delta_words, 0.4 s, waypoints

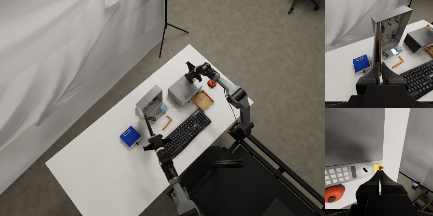R 184 1292 639, -29 90 32, -61 -44 66, 0. L -60 1170 167, -31 67 68, 93 7 35, 4. Camera 1434, -1 96 28, 100 1 0

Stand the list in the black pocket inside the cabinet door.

R right 0 tipaway 0 L left 2 down 14 away 4 tipnear 3 close 4
